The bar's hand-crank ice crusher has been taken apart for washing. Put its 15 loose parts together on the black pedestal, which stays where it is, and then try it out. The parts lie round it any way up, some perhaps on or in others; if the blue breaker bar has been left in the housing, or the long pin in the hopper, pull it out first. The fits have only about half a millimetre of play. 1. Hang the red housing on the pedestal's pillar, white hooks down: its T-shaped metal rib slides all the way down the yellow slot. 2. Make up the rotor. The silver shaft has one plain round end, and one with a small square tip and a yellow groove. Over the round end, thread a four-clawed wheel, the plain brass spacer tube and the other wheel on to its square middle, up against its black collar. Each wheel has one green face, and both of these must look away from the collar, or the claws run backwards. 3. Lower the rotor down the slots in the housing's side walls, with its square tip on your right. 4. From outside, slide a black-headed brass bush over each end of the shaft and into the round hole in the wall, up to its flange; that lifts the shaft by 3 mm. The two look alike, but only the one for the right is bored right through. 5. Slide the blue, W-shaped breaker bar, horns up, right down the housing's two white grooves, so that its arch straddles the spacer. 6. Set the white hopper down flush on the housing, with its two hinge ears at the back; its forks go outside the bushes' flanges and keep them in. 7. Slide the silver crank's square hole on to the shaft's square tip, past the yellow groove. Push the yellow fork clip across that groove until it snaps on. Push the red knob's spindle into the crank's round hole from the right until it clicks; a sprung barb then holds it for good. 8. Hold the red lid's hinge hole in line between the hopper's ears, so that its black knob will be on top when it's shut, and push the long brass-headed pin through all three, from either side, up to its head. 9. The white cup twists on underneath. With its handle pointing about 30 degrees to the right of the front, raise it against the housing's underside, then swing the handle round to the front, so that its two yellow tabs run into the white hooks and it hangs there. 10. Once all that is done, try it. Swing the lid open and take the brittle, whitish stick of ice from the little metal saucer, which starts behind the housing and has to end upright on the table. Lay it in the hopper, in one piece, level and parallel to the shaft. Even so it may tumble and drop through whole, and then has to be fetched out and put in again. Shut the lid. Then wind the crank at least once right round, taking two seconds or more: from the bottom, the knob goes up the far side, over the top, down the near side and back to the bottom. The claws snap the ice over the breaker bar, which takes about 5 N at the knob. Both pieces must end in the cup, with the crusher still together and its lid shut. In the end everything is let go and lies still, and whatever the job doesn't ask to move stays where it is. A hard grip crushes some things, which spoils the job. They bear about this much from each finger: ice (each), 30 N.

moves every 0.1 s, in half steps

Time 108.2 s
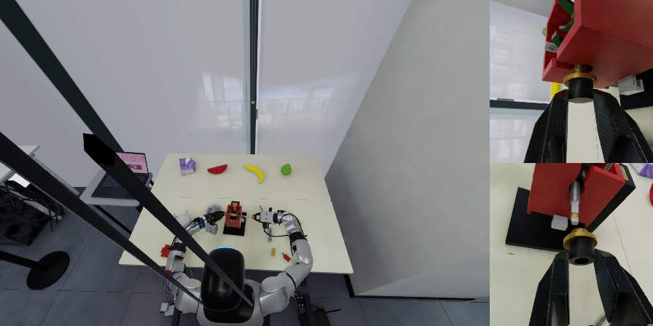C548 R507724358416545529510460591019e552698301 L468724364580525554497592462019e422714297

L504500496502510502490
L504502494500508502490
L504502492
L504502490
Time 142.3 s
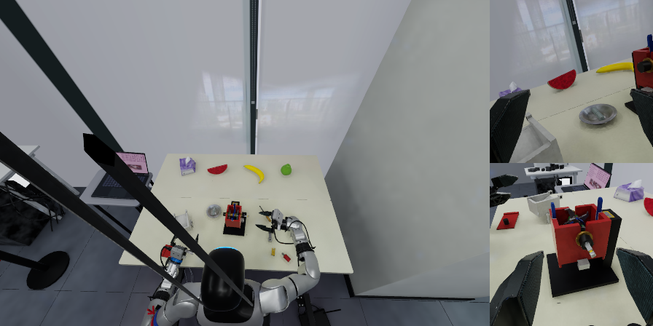C548 R510710350405511531531500595060e557702291 L430716338529480594595521475081e414712253

R506496502 L442528497466444465500
R506498502 L444538501463444470500
R506500502 L450552508459444476500
R506500502 L453564514455442480500
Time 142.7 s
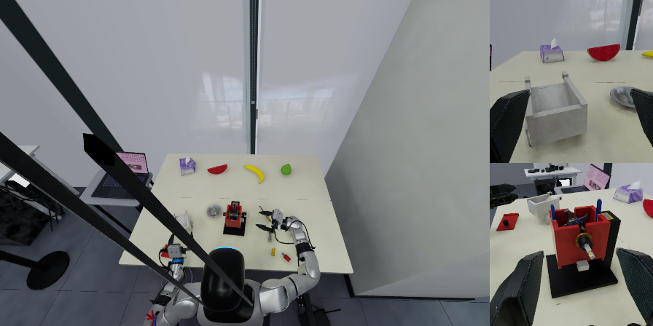C548 R510710350406510531531500595060e557702291 L420722340492498600600501508081e415712250

R504500500 L465570518457448486500
L477574517458456492500
L488554507472474497500
L496532496484490501500
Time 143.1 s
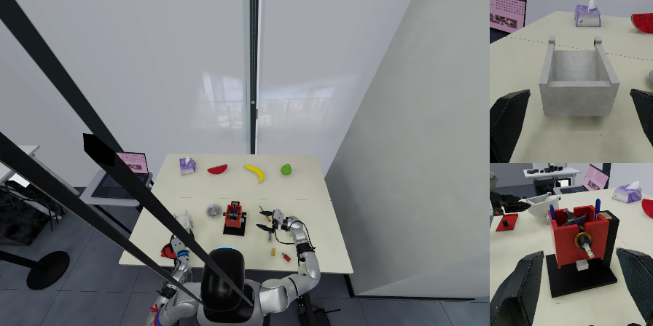C548 R510710350406510531532501595060e557702290 L416731343470518594595498530081e416716256

L500514492494498502500
L500508494
L500506494
L498504494
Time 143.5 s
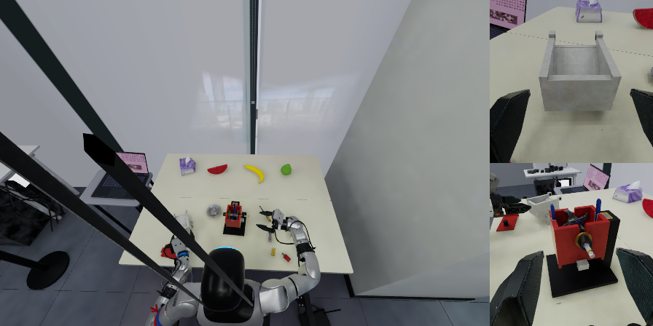C548 R510710350406510531532501595060e557702290 L416732343470520593595499531081e416716256

L498502494
hold
hold
hold
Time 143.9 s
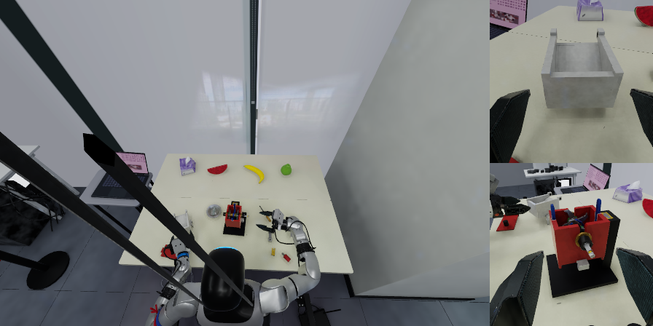C548 R510710350406510531531501595060e557702290 L416733342470520593595500531081e416716256

hold
hold
L500506506502498500500
L501512514
L495516524
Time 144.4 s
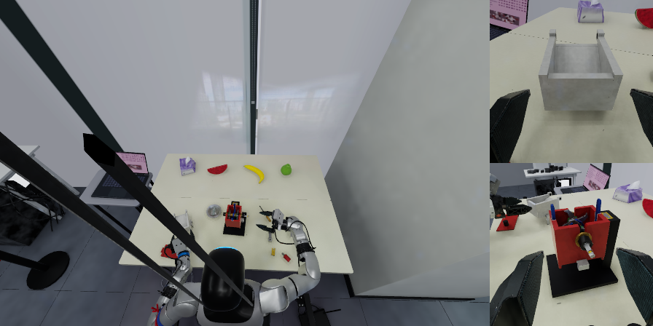C548 R510710350406510531531501595060e557702290 L416733344469519593595499532081e417717257

L491516530
L490514537
L490514540
L488516541
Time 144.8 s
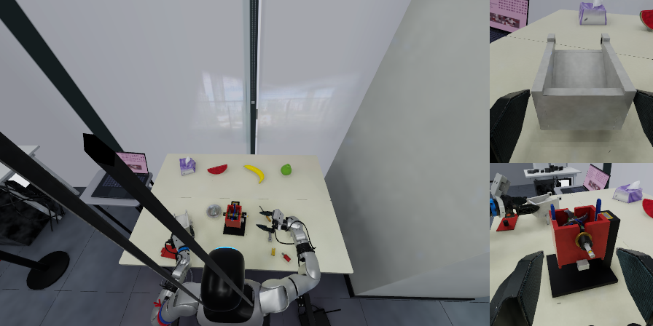C548 R510710350406510531531501595060e557702290 L414734350468517593595500533081e417720263

L488516539
L490516535
L491514532
L493512528
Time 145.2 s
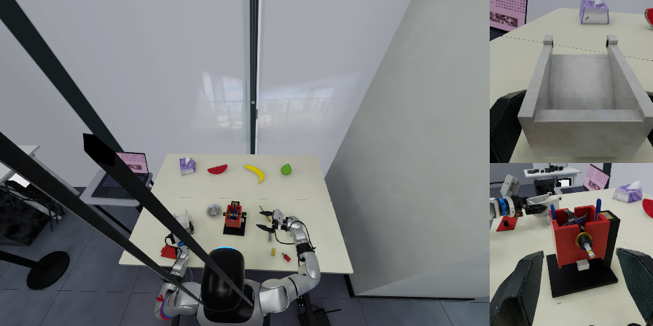C548 R510710350406510531531501595060e557702290 L412736356468518593595500533081e418721268

L493508526
L495506520
L499504516
L500504510
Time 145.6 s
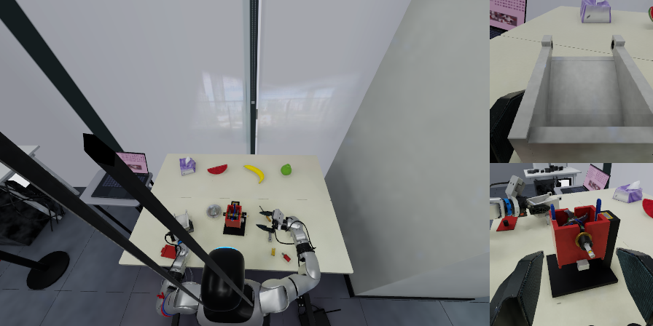C548 R510710350406510531531501595060e557702290 L411737359468519593594500533081e418722271

L502500506
L504498506502500498460
L504498506502500500460
L502498506502500500460
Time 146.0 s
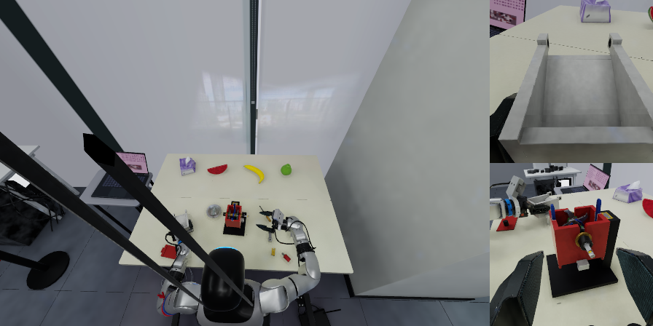C548 R510710350406510531531501595060e557702290 L411737359468519593594500533074e419722271

L502498504500502500460
L500498502500500500460
L502490502
L500484502
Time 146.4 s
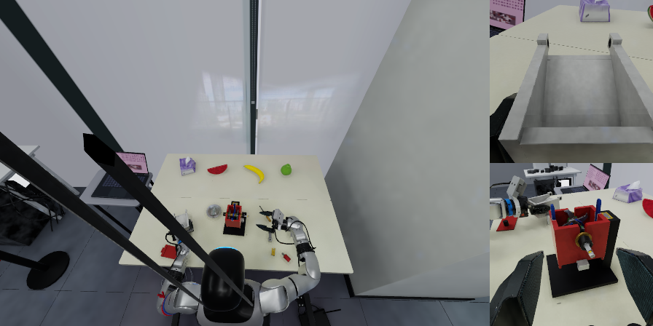C548 R510710350406510531531501595060e557702290 L411738360468520593595500532074e418721272

L500462500
L496440500
L496450500
L498474500
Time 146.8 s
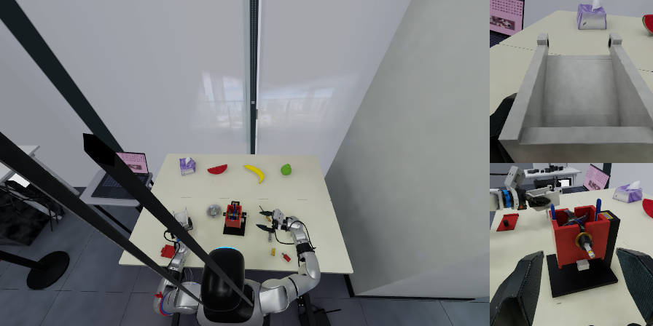C548 R510710350406510531531501595060e557702290 L412731360469520593595500532074e416719272

L496490498
L494490500
L494488500
L494490500
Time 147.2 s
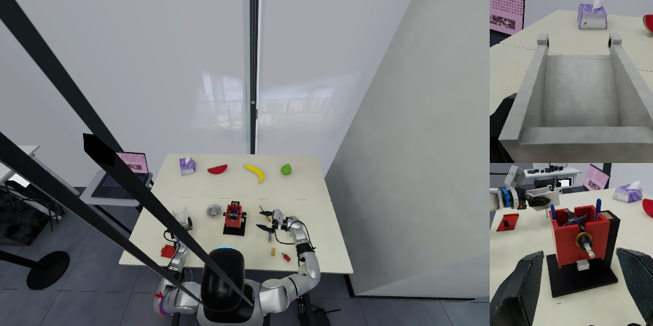C548 R510710350406510531531501595060e557702290 L412731360469520593595500532074e416719272

L496492500
L498494500
L498496500
hold
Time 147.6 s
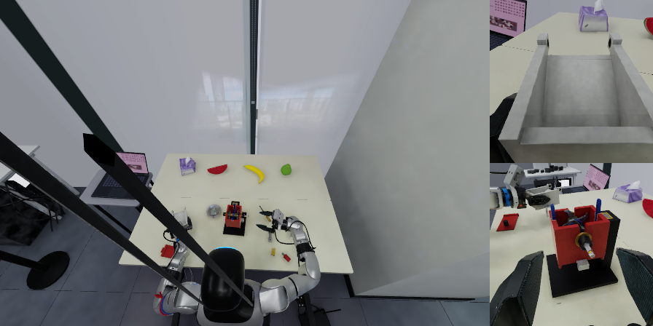C548 R510710350406510531531501595060e557702290 L411730360468519593595500533074e416719272

hold
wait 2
L518472509502502494490
L537444518502504490490
L563414529501506484490
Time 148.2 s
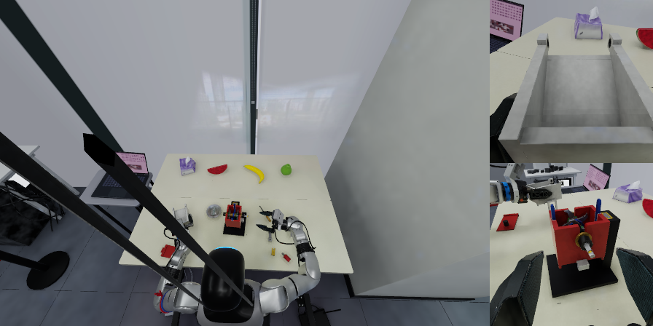C548 R510710350406510531531501595060e557702290 L415723362469519593595495532074e416718276

L577404531499508482490
L589406530497510482490
L595414526495512484490
L605426523493516486490
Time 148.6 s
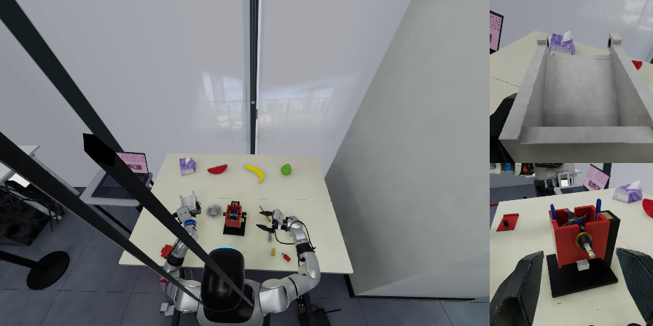C548 R510710350406510531531501595060e557702290 L430702368476518595595483527074e420715291

L613436519489520488490
L623448513490522494490
L627458510488524499490
L636478500490528506490
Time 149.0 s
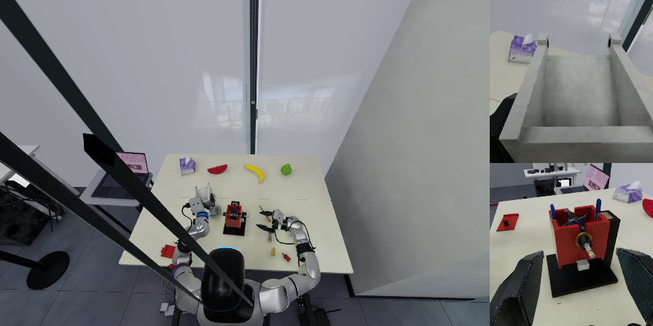C548 R510710350406510531531501595060e557702290 L452690371490521597596478515074e429710306

L640492490493530514490
L637522476497530524490
L635540466501530530490
L608554463507524532490
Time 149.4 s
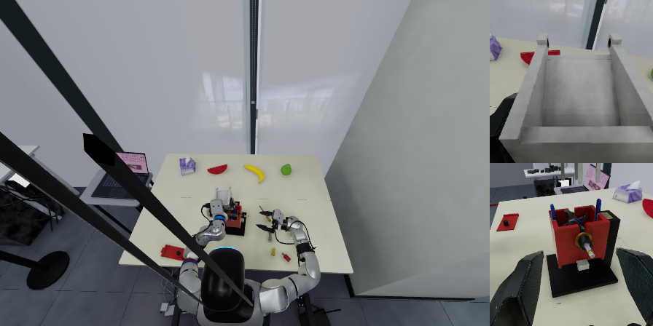C548 R510710350406510531531501595060e557702290 L474694366504522597599489498074e439710311

L586560464509522530490
L551540478509514520490
L534512488506510510490
L518498495504504504490
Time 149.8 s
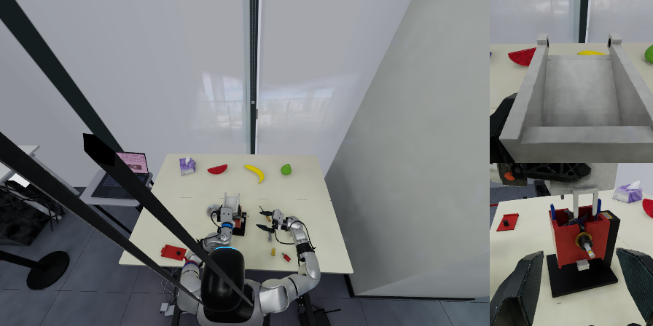C548 R510710350406510531531501595060e557702290 L481700363508520598600499492074e441714309

L514498497
L512498497
L512498497
L510498500
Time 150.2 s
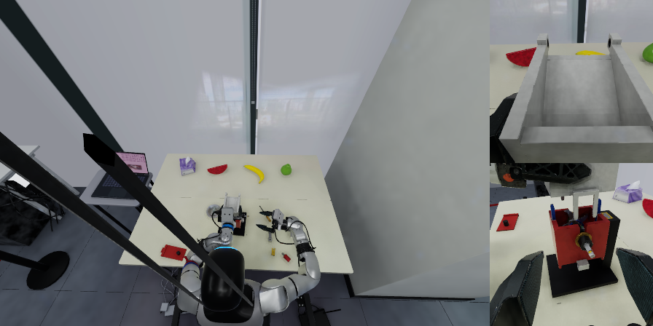C548 R510710350406510531531501595060e557702290 L482700362509519598600499491074e442714309

L506498500
hold
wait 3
L500508500
L500514500
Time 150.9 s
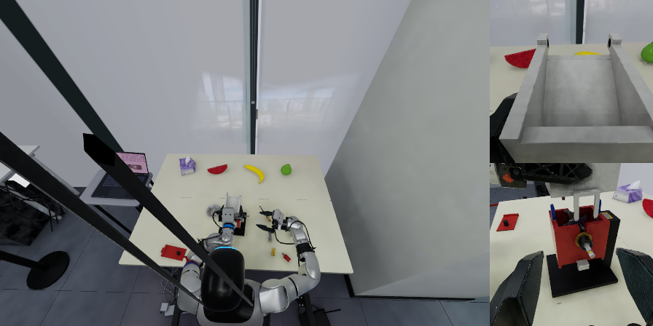C548 R510710350406510531531501595060e557702290 L483701362510519598600500490074e442714309

L498514500
L498514500500502500490
L496518500
L498518498
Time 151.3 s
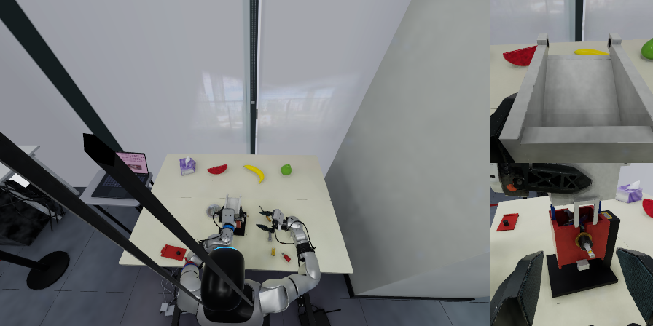C548 R510710350406510531531501595060e557702290 L483703363510519598599501489074e441716307

L500514498e505518486
L500510498e507518486
L496506498
L494500500
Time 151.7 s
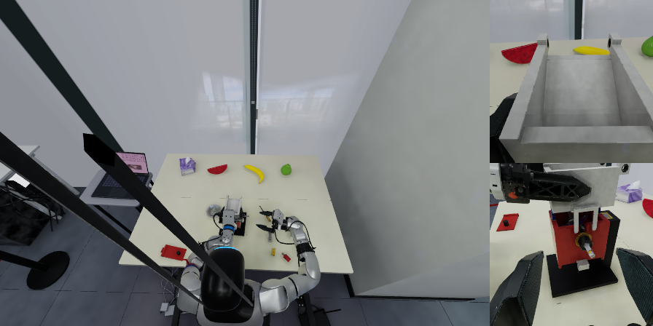C548 R510710350406510531531501595060e557702290 L483705362511519598599501489074e442718306

hold
hold
hold
hold
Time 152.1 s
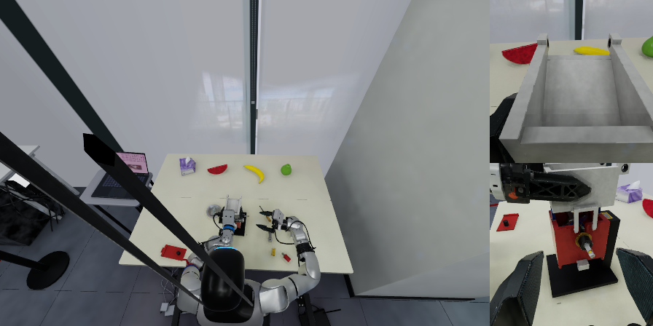C548 R510710350406510531531501595060e557702290 L483705362510519598599501489074e442718305

hold
hold
hold
L500502498
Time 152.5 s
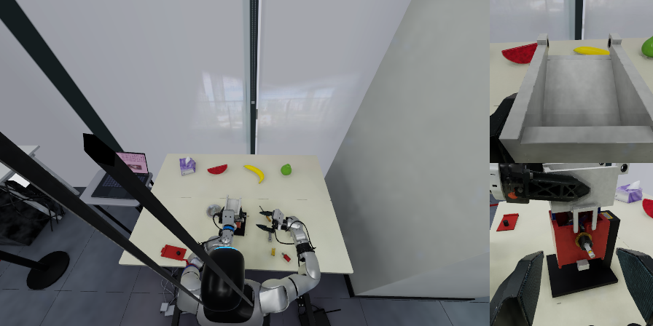C548 R510710350406510531531501595060e557702290 L483705362510519598599501489074e442718305

L500504498
L500506498
L502506500
L502508500
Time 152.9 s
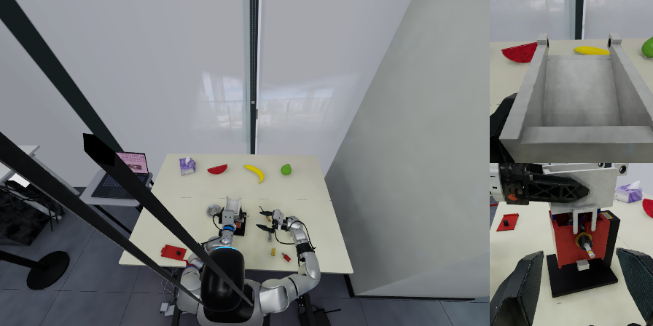C548 R510710350406510531531501595060e557702290 L483706362510519598599500489074e441719305

L502508500
L500512500
L500512500
L500514500
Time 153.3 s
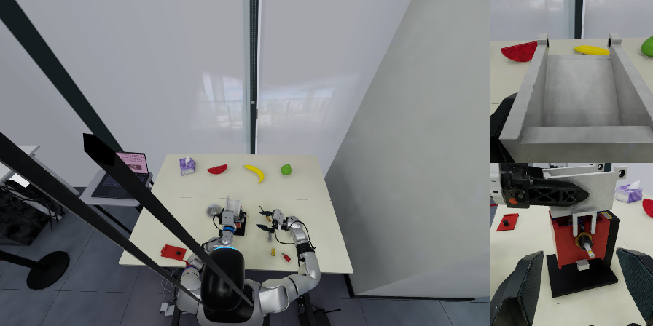C548 R510710350406510531531501595060e557702290 L483707362511518598599500489074e441719304

L500514500
L500516502e504510490
L500516502e504510490
L500516502
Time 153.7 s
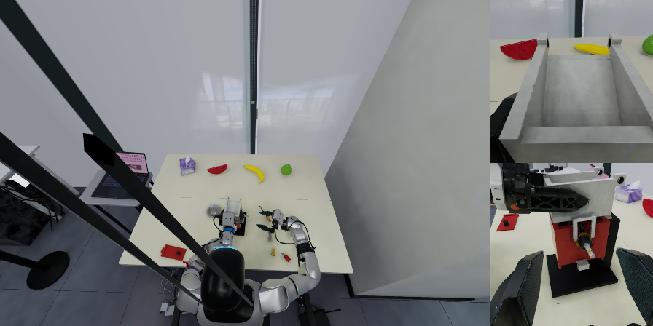C548 R510710350406510531531501595060e557702290 L483709362511518598599500489074e441721302

L500514502
L500516500
L500516500
L502514500
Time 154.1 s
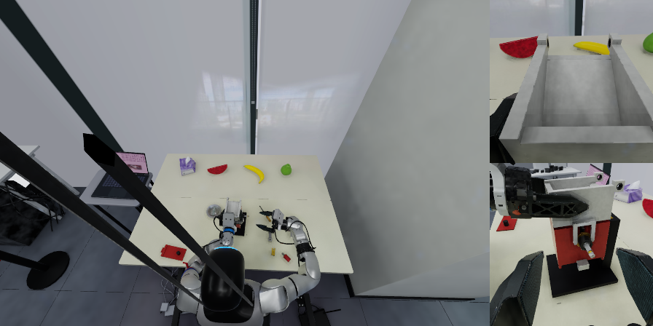C548 R510710350406510531531501595060e557702290 L483711362510518598599500489074e441721301

L502512500
L502510500
L502508500
L502506500
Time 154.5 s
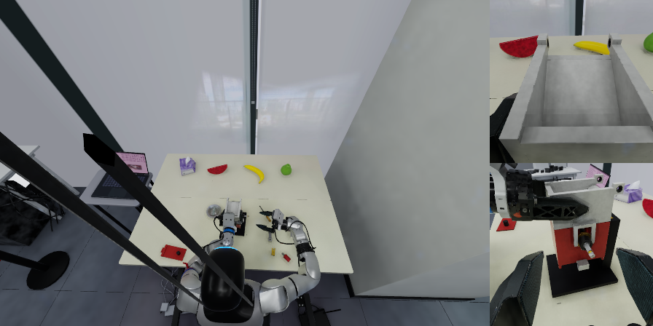C548 R510710350406510531531501595060e557702290 L483712362510518598599500490074e441722301

L502506500
L502506500
L502506500
L500506500
L502504500
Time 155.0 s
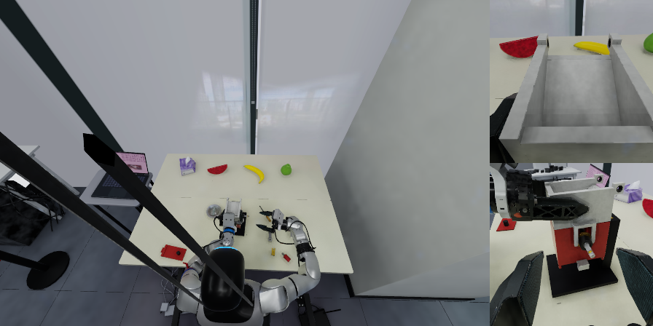C548 R510710350406510531531501595060e557702290 L483712362510518598599500490074e441722301

L502504500
L500500500500500500490
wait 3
L500500500500500500514
L500500500500500500508
L500500500500500500507
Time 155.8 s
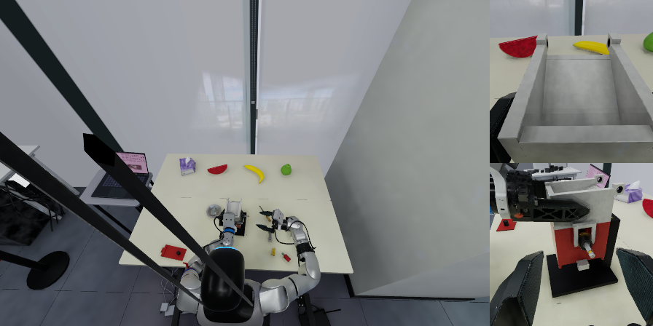C548 R510710350406510531531501595060e557702290 L483712362510518598599500489080e441722301

hold
hold
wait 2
R504508496505492484480 L497496484
R508516492511484469480 L497492470
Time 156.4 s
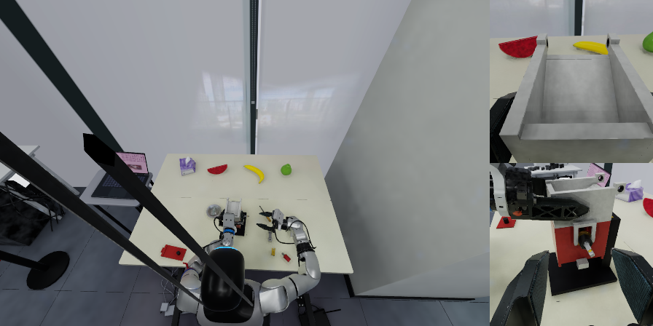C548 R510710350405514529529497596046e557701291 L483711361511518598599500489081e441722301

R513526487518474451490 L494486448
R515534485521470443500 L493484438
R517536483525468439500 L493480430
R519538483525466439500 L493480430
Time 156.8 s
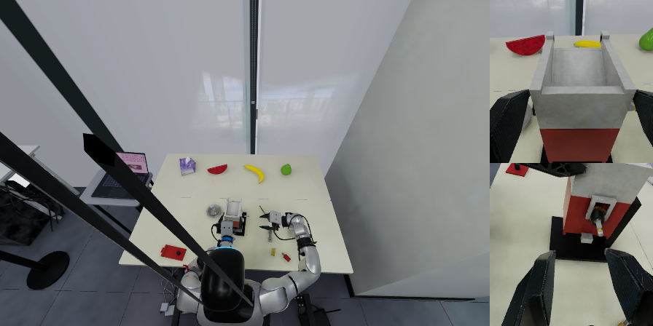C548 R512715347410541516507478597041e557696294 L481708351510517598599500490081e439724297

R519538483527466439500 L466476455504512494479e479514469
R521538483527466441500 L437474479505522488479e424502453
R521538481529464441500 L406468494513534485488
R519536483529462443500 L396458497517546483500
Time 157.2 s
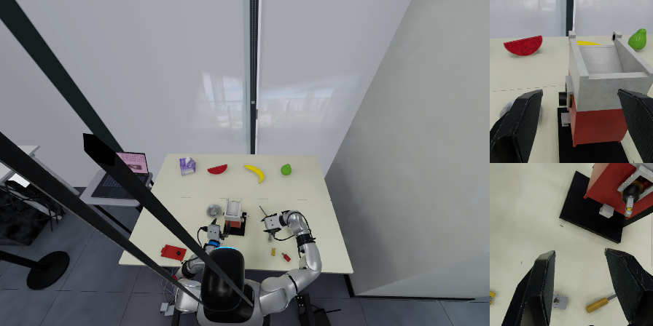C548 R516721344428568508476464590041e557693296 L469707346525516596597495476060e427723287

R519534483529460443500 L390456495522554489500
R519534483531460443500 L388448497526560493500
R521532483532458445500 L402462500522560503500
R519532485532458447500e506474496 L422478499515562511500
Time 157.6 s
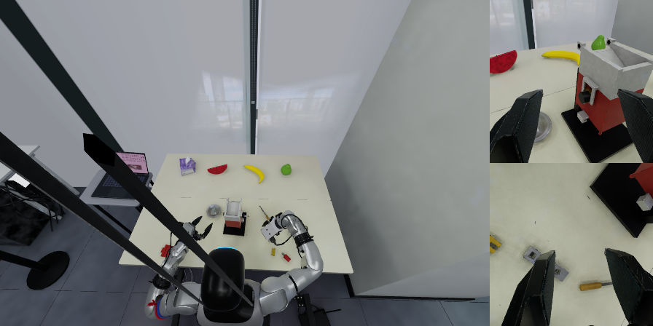C548 R519726340452588508443462573041e558690296 L452703345559508580580496441060e411713268

R519532487532456447500e506476496 L466500498503556512500
R521534485530456447500 L498516496492548510500
R519536483530454449500 L510514496492528506500
R521532485532454451500 L500512498494512502500
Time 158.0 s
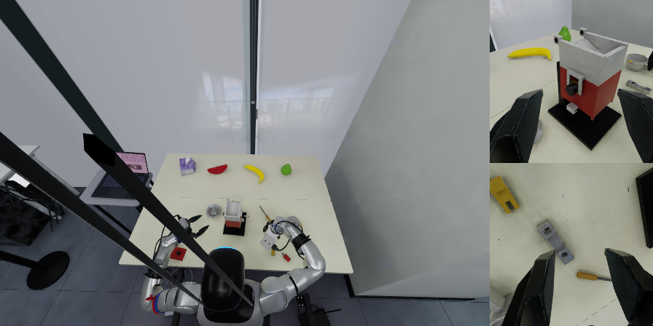C548 R523732337478596516416473547041e559687295 L451704344578512562563499422060e409709273

R521534485530452451500 L496504498
R523534485530452451500 L494500500
R522530489526456455500 L494496500
R520526489524462461500 L494496500
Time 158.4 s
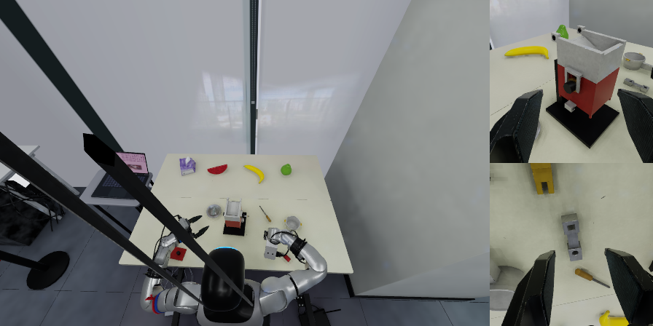C548 R526737334499596528402493518041e560687293 L451705344578513561562498421060e409709273

R512516495515476475500 L494498502
R506508498508488490500 L496498500
R504504502
R502504500
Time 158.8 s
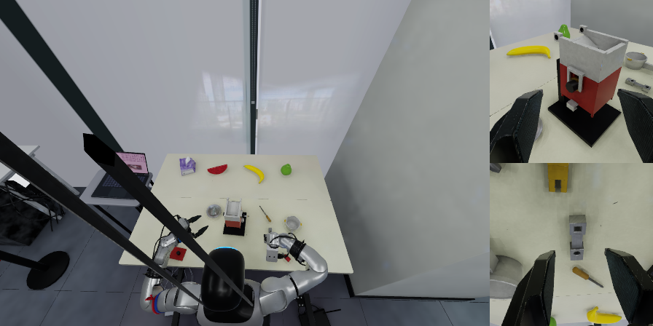C548 R527739334502594533401499510041e560688292 L450705344578513562562499422060e409708273

R502504500
R504504500
R502504500
hold
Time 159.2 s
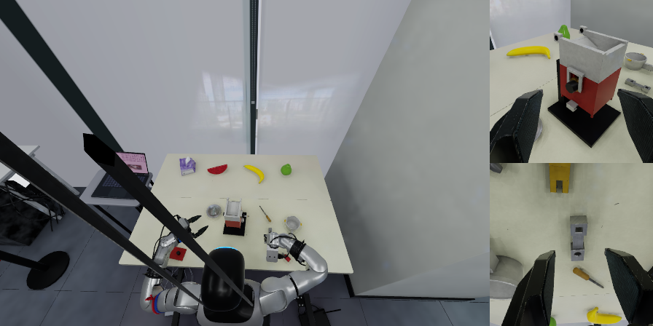C548 R527739334503594533401500510041e560688292 L450705344578513562562498422060e409708273

hold
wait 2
R498514506
R498528510
R499536514
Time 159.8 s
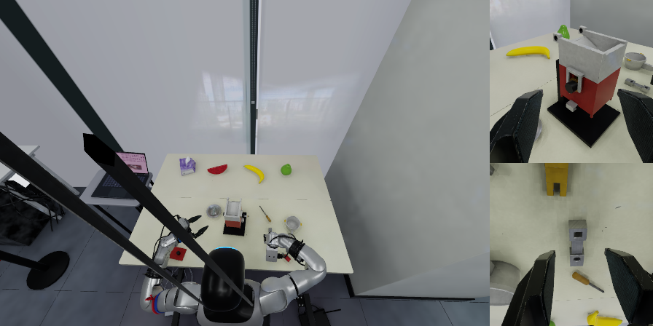C548 R527742335503594533401499510041e559690293 L451705344578513561562498422060e409708273

R501536514
R503530514
R503528512
R502524510
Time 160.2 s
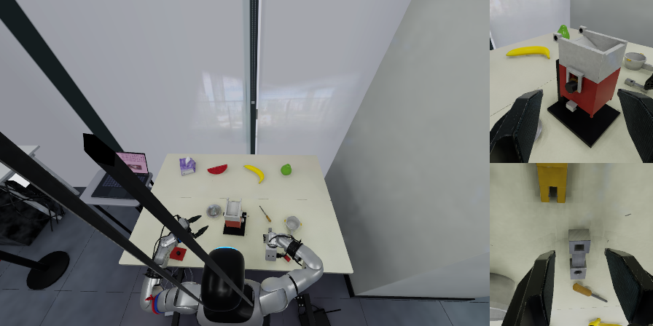C548 R527748337503594533401499511041e558693294 L451705344578513561562498422060e409708273

R502522508
R502516508
R500510506
R500506502
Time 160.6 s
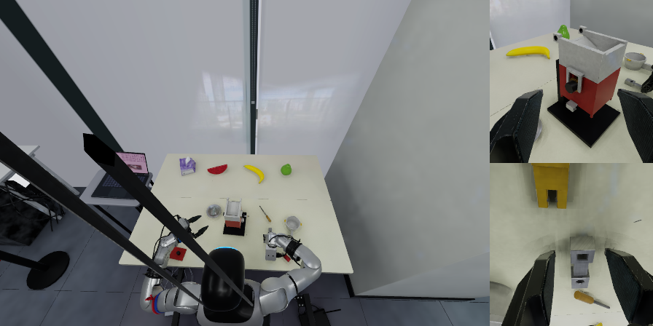C548 R527751338503594533401500511041e557695295 L451705344578513561562498422060e409708273

hold
R498500500502498500460
R498498500502498500460
R498498500502498500475
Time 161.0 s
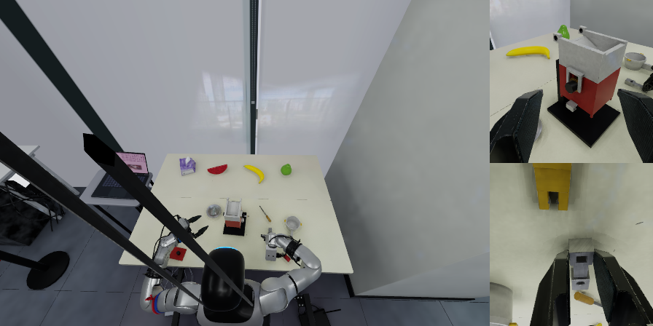C548 R527751338503594533401500510018e557695295 L451705344578513561562498422060e409708273

R498498500500500502483
R500498502500500500483
R500498502500500500483
R502492502
R500484502
